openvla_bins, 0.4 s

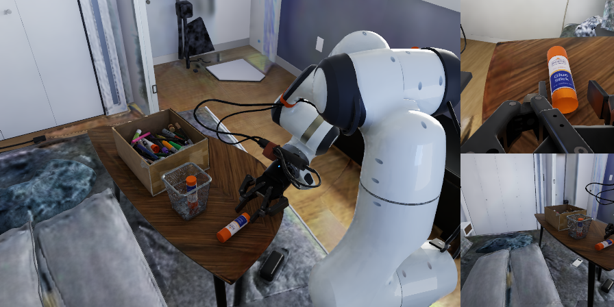R 40 153 953, -66 67 -34, -72 -43 54, 47. Camera 739, 1 -78 -62

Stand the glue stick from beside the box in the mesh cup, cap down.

128 128 128 129 128 127 0
